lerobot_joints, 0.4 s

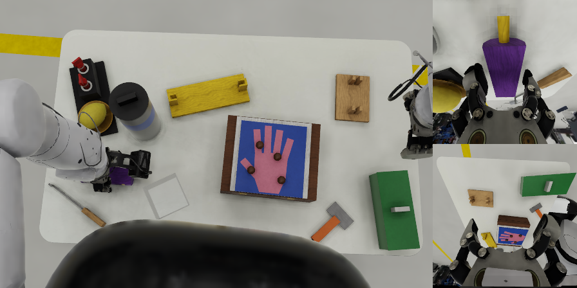R joints 29 -29 -41 -94 145 57 -51, 415 -400 242, 2 -14 -99, -99 -10 0, 123. L joints -12 -80 87 -94 9 -1 -2, 292 280 21, -2 -2 -100, -100 -2 2, 77. Camera 170 -9 1092, 20 2 -98, 8 -100 0
{"right_j1.pos": 28.7, "right_j2.pos": -29.4, "right_j3.pos": -40.5, "right_j4.pos": -94.1, "right_j5.pos": 144.6, "right_j6.pos": 56.8, "right_j7.pos": -51.2, "right_grip.pos": 100, "left_j1.pos": -12.1, "left_j2.pos": -79.8, "left_j3.pos": 87.0, "left_j4.pos": -94.1, "left_j5.pos": 9.3, "left_j6.pos": -0.6, "left_j7.pos": -2.2, "left_grip.pos": 63}

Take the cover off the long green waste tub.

{"right_j1.pos": 26.4, "right_j2.pos": -22.4, "right_j3.pos": -40.2, "right_j4.pos": -98.8, "right_j5.pos": 137.4, "right_j6.pos": 56.8, "right_j7.pos": -47.4, "right_grip.pos": 88, "left_j1.pos": -20.7, "left_j2.pos": -78.7, "left_j3.pos": 88.2, "left_j4.pos": -102.8, "left_j5.pos": 8.9, "left_j6.pos": 0.0, "left_j7.pos": -2.6, "left_grip.pos": 64}
